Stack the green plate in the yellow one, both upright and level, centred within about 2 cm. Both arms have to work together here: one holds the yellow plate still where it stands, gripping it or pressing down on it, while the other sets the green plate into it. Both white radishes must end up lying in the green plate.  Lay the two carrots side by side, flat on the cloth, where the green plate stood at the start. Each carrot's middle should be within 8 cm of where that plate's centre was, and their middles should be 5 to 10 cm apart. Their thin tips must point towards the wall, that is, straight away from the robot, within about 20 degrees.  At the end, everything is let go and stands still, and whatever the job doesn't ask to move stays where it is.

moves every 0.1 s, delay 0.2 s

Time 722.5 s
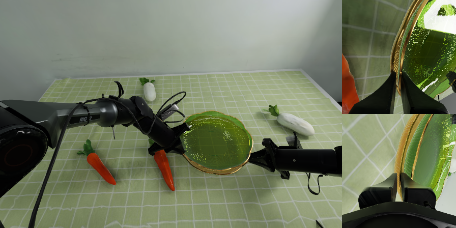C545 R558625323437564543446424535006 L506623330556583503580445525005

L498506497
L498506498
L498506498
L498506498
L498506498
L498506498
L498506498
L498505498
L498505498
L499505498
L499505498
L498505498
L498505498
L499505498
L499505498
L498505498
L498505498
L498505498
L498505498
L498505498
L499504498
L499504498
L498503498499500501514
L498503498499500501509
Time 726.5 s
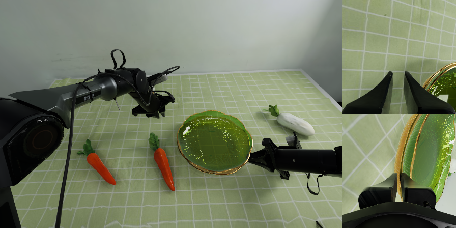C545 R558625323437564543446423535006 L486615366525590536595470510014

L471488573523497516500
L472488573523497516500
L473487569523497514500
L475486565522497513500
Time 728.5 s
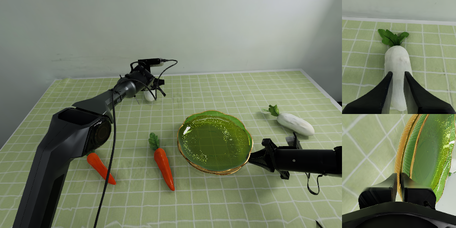C545 R558626323437564543446424535006 L471615411495567574600500507014

L496488503
L497489503
L497490503
L499492502
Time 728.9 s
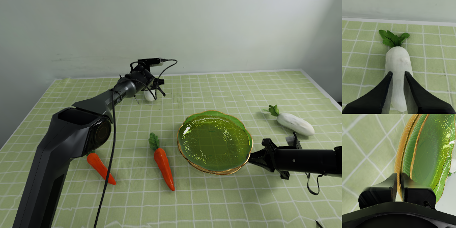C545 R558626323437564543446424535006 L470614411494566575600500507014

L499493502
L500493502
L500493502
L500493502
L500494501
L500494501
L500495501
L500495501
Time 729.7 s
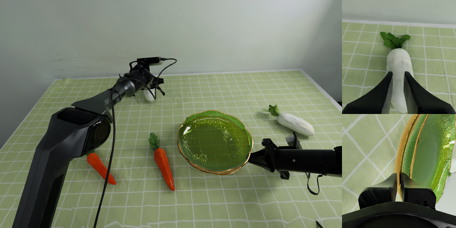C545 R558626323437564543446424535006 L470614412494566575600500507014

L500495501
R501500500500500500514 L500497502501500500540
L500499502501500500540
R502496499500500500496 L500504504501500500540
R503491498501500501491 L500509505501500500528
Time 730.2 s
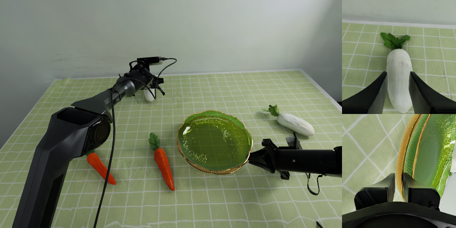C545 R558626323437565543446424536015 L470613412494566575600500507038

R508487495 L501515507500500500514
R511484493 L500519507
R515477492502498499500 L500520507
R517471491503497499500 L500520507
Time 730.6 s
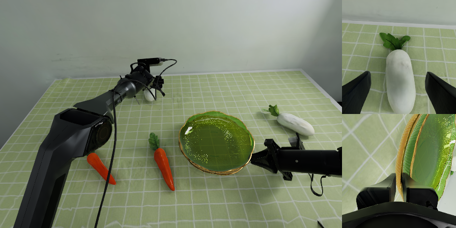C545 R560625321438566543446425537009 L470616413494565576600500508074

R523469501506490494500 L501520507
R530470511509483489500 L501520508
R537476526513475482500 L501520507
R542482533514469477500 L500520507
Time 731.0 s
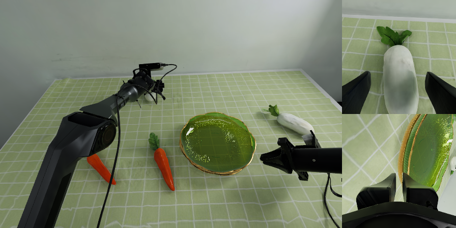C545 R567619320440568541440427534009 L470622415494566575600501508074

R544488537514466473500 L500516506
R545491538513464471500 L500512505
R545491539512464470500 L500506503
R544492539511463470500 L500502502
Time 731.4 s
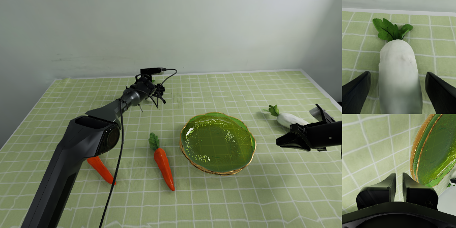C545 R583616331448579534417444502009 L470628417494566575600501508074

R546491540509464469500 L500501502
R547491540507464467500 L500501502
R546491538505467468500
R545491537504469469500 L500502501
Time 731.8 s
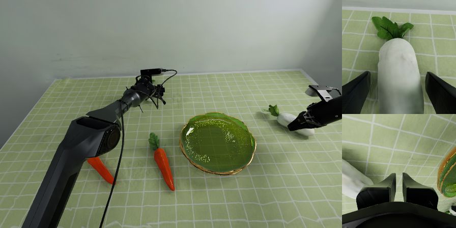C545 R599615346467590526410478463009 L470629417494566575600501508074

R535491528502476476500 L500502501
R526491519501483482500 L500503501
R514491509500490490500 L500503501
R506492503500495495500 L500503501
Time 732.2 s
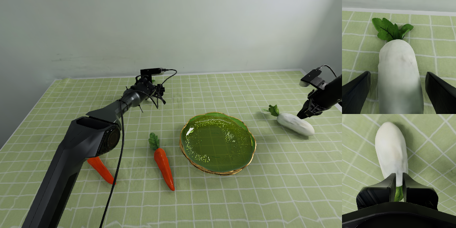C545 R612615358489597523424507436009 L470628417494566575600501508074

R502492500500497498500 L500503501
R500491500 L500502501
R500491500 L500502501
R500491500 L500502501
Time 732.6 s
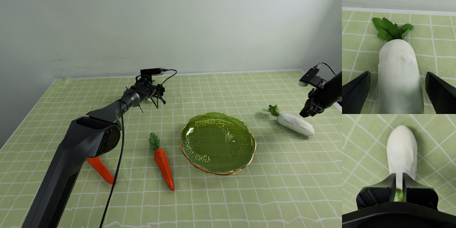C545 R615615359493597522427510432009 L470629417494566575600501508074

R500491500
R501491501
R501491501
R501491500
R500491500
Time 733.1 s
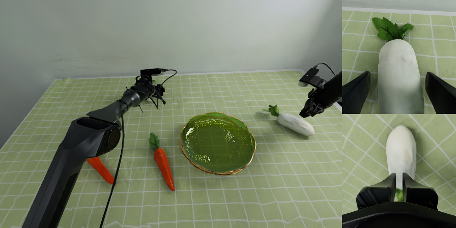C545 R614615359492597522428510432009 L470629417494566575600500508074

R500491500
R500491500
R500491500
R500491500
R500491500
R500491500
R500492500
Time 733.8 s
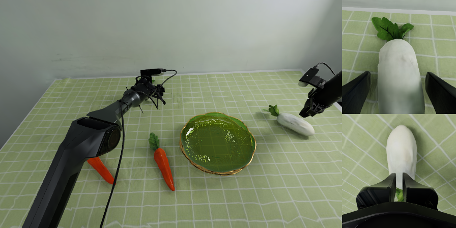C545 R614615359493597522428510432009 L470629417494565575600501508074

R501494500
R501495500
R501495501
R501495501
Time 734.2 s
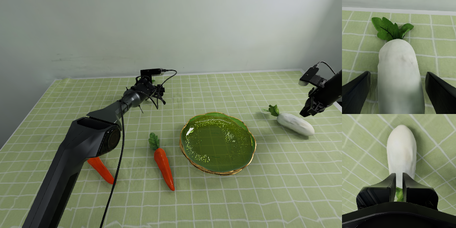C545 R614614359492597521428509431009 L470629417494565575600501508074

R501496500
R501496500
R500496500
R500498500501500500540 L501500500500501500460
R500500500500500500540 L501500500500501500460
R500504500499500501540 L500500499500501500460
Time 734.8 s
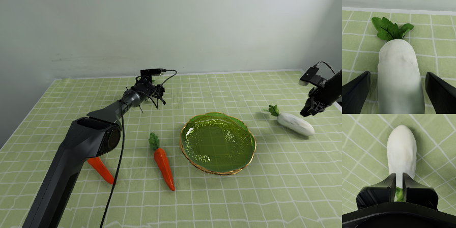C545 R614614359493597521429510431017 L470629417494565575600501508067

R500509501498500501532 L500500499500500500460
R500514501497500502518 L499501499500500500460
R500517501497500502505 L499501499500500500460
R499517501497500502500 L499496499
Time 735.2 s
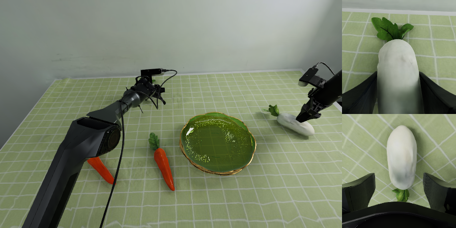C545 R615615359492598520429509430072 L470629418495565576600501506049

R499517501497500502500 L499491498
R499517502497500502500 L499479497
R499518502498500502500 L500468495499499500490
R498518502 L505465485496497499490
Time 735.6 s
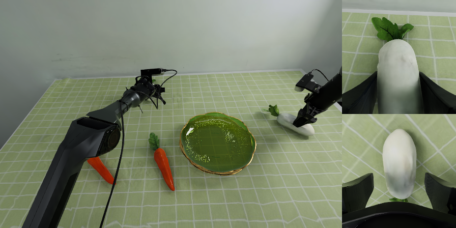C545 R614621359490598516429504430075 L471628418495565576600500506049

R498518503499501501500 L512467476495497499490
R498515503 L519477467493496499490
R498513502 L526489461492496499490
R499509501 L527498459491496500490
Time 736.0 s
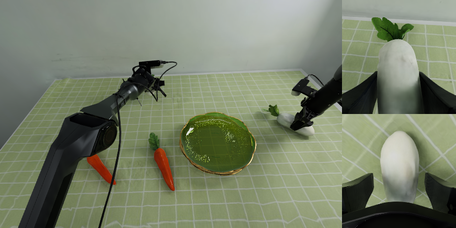C545 R614627359489599513429502430075 L471618414494567574600500508048

R499506500 L524501458492496501490
R499505500 L522500458493496501490
R498504500 L521498458494495501490
R498504500 L514497471496496501490
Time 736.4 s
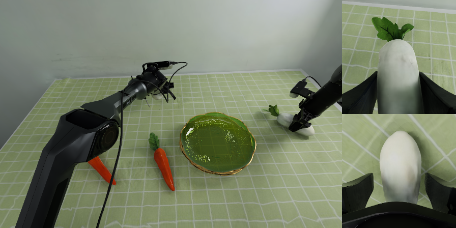C545 R614629360489599513429502430075 L481616402493573568599499511048

R498504500 L514497471497496501490
R499504499 L516498467497496502490
R499503499 L516498461497495502490
R499504499 L513498471498497502490
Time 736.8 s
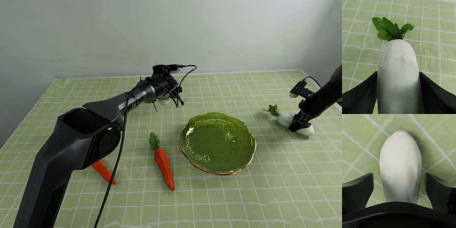C545 R614629360489599513429502430075 L488616392491575565599499515048

R499503500 L514497470498497502490
R499503500 L515497467498497502490
R499503500 L516497462498496503490
R499503499 L512498471499497503490
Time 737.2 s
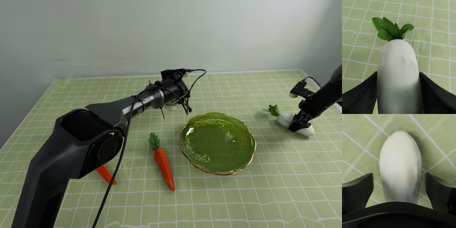C545 R614629360489599513429502430075 L494615383489576564599500517048

R499503499 L513497470500498503490
R499503500 L514497467500497503490
R499502500 L515497462500496503490
R499502500 L510497471500497503490
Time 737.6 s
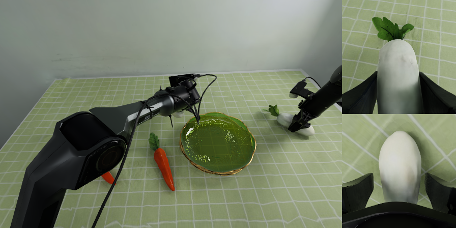C545 R614629360489599513429502430075 L501615374488577563598501518048

R499502500 L511497470501498503490
R499502500 L512497468502498503490
R499502500 L514497463503497503490
L510497472502498503490
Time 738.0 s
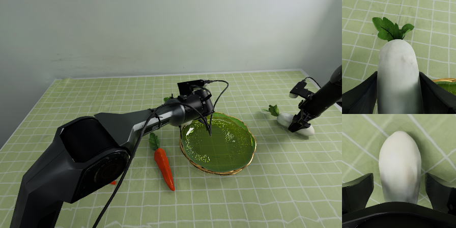C545 R614629360489599513429502430075 L507614364487576563598501519048

L510496471502498502490
L511496469503497502490
L513496464504497502490
L509496472503498503490
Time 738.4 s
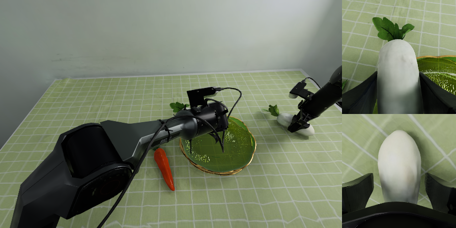C545 R614630360489598513429501430075 L513614355487575565598501519048

L510497472504498502490
L510498470505498502490
L510499469505497502490
L509506471505498502490
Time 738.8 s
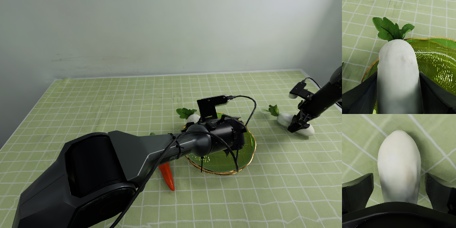C545 R614630360489598513429501430075 L520614345487573568598499520048

L505512478504498503490
L501516484503498503490
L496513490502498504490
L494512495502498504490
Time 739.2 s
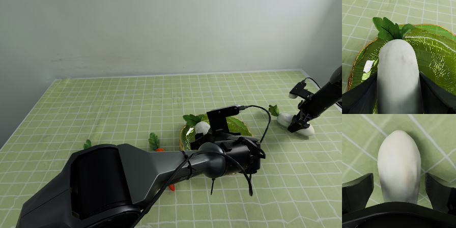C545 R614630360489598513429501430075 L525615337488570571598497520048

L493511498502498504490
L493512498501499504490
L494512497501499503490
L495511497
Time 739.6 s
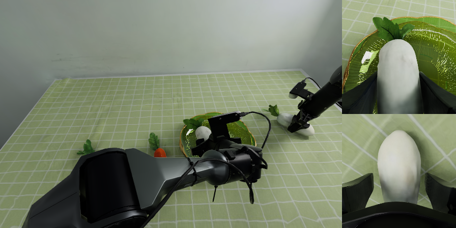C545 R614630360489598513429501430075 L525619336487569571598497521048

L496509498
L497509498
L497509498501500503490
L496507498501500503490
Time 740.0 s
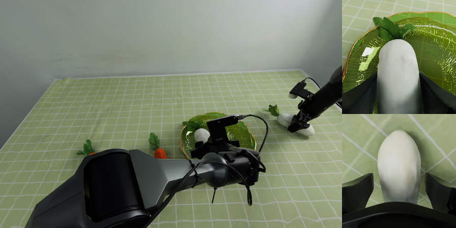C545 R614630360489598513429501430075 L525621336486569571598497522048

L496505497
L496503497
L496502498
L496503497
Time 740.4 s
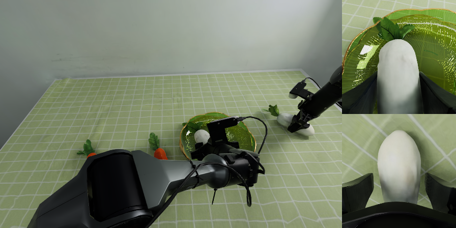C545 R614630360489598513429501430075 L525623336486569571598498522048

L496503497
L496502498
L497502498
L496502497
L496502497
L497502498
L497502498
L497502497
L497501498
L497501498
L497501498
L497501498
L497501498
L496501498
L496502498
L496501499
L496500499
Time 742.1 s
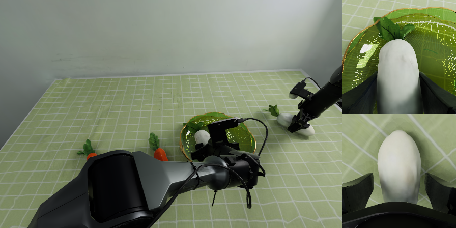C545 R614630360489598513429501430075 L525623335486568572598499521048

L497500499
L497500499
L497500499
R500500500500500500460 L497500500500499501518
R500500500500500500460 L497500500500499501518
R500500500500500500460 L497500500500499501514
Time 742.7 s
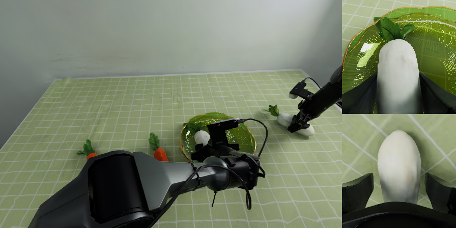C545 R614630360489598513429501430067 L525623335486568572598499520049

R500500500500500500460 L497500500
R500500500500500500460 L497500500
R500500500500500500460 L497500500
L497500500
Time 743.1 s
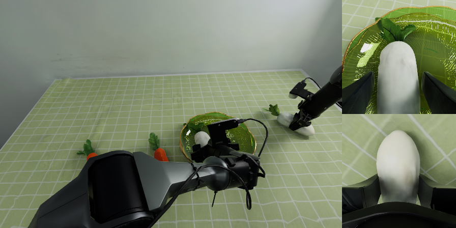C545 R614630360489598513429501430048 L525623335486568572598499521064

L498496499
L498492498
L499479496500500499500
L501467494
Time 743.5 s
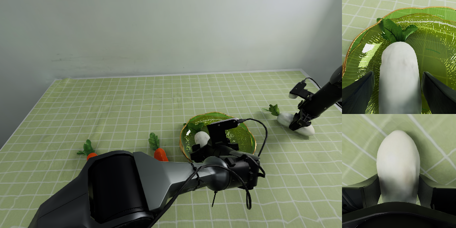C545 R614630360489598513429501430048 L524623335485568572598500521064

R500494500 L498459491499503500500
R500489500501499500490 L495457490497505502500
R498477499502500499490 L484467491492511510500
R496465499504500498490 L474479492487516518500
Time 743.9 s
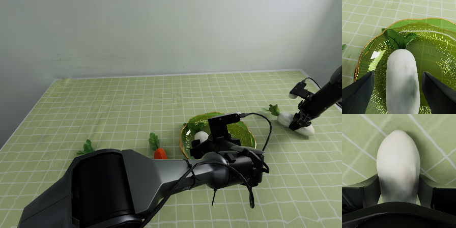C545 R614630360489598513428501430048 L524614334485568572598501520064

R482461495503503498490 L462493493482522525500
R469465491500506499490 L453501496478525529500
R450477484497509500490 L450503496476529528500
R437486480495511500490 L450503495475531527500
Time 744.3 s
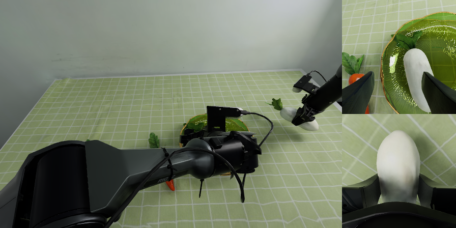C545 R612621359490598517426504433048 L515607331483575564597523499064

R432491478496512500490 L451503495474533523500
R432492479497512499490 L451503495474535520500
R433491481500511498490 L449504495473536516500
R434491482501511498490 L448504495473537514500
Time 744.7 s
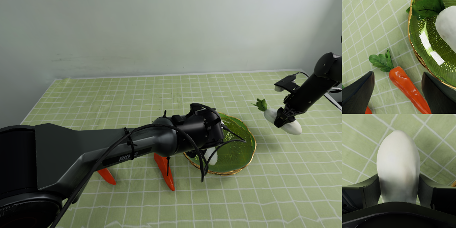C545 R591617352491599511418499442048 L497608330476585547578546458064

R433491482502510499490 L447506495473539510500
R433492482503509499490 L446507494474540506500
R435493483504509500490 L443509495475541502500
R436495483505508501490 L441511495476541498500
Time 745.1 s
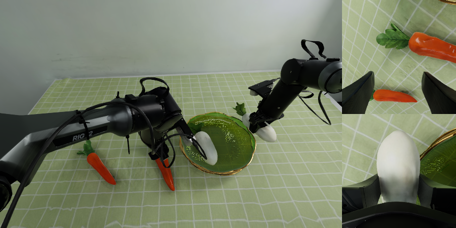C545 R568616345493599511412499453048 L477610328475593527545536418064

R448503487505506501490 L439512496479541494500
R460510491505505501490 L439512496482540490500
R477518496504502500490 L443511497487537487500
R488522500503501500490 L446510498492534485500
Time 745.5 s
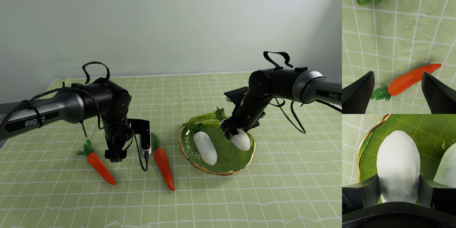C545 R547617339493599514408499461048 L455614326483598507504507400064

R496519502 L460507500496526487500
R499514503 L473504501500519490500
R499507502 L488502502502510494500
R498502502 L497501502502504496500
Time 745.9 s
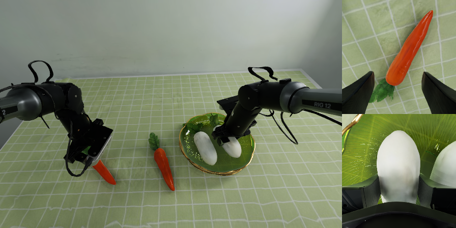C545 R543623338493599515407499464048 L437617324498600497470496405064

R499500502 L501500503502501497500
R499500502 L502499504502500498500
R499500501 L502499504
R499500502 L502499504502499498500
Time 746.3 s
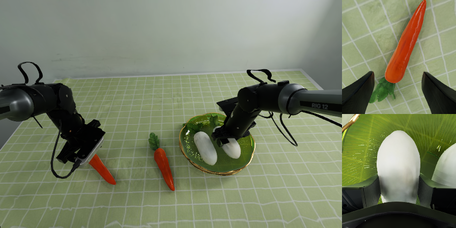C545 R543625338493598516407499464048 L435617324501600497463497407064

R499500501 L502499503502499498500
R498499501 L502499503
R499499501 L502499504502499498500
R499499501 L502499503
R499500501 L502499503
R499499501 L501499504
R499499501 L501499504
R499499501 L502499503
R499499501 L502499503
R499500501 L502499503
R499500501 L502499503
R499499501 L502500503
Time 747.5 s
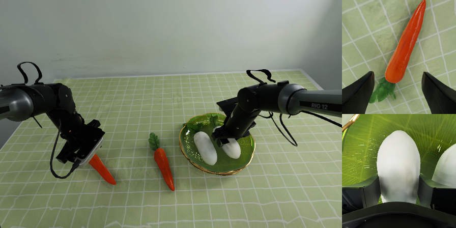C545 R543625338493598516407500463048 L435617324501600497462498407064

L502499503
L501499503
hold
hold
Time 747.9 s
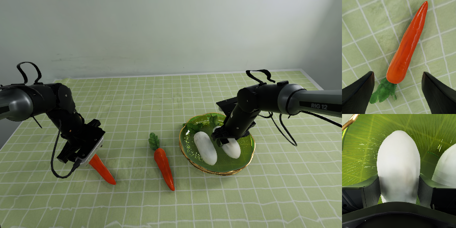C545 R543625338493598516407500463048 L435617324502600498463499407064

hold
hold
hold
hold
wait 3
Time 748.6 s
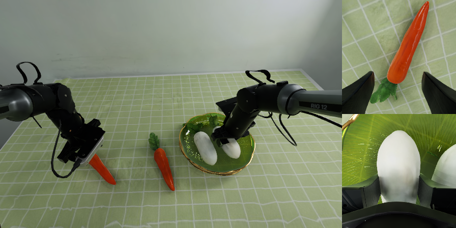C545 R543625338494598516407500463048 L436617325503600498463499407064

R500500501501500500517 L500505500
R500500501501500500517 L500510499501501501500
R500497500500500500513 L500521498501503502500
R500494499 L501531497500505503500
R501483498 L501535498500505503500
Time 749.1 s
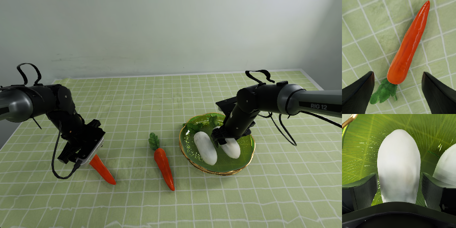C545 R543625339494598517407501462063 L435618325503600499463500407064

R501472498 L501535497499505503500
R510464498502503501500 L500527498499504503500
R519461497503505501500 L499519498499503502500
R518473498503505501500 L500512497498503501500
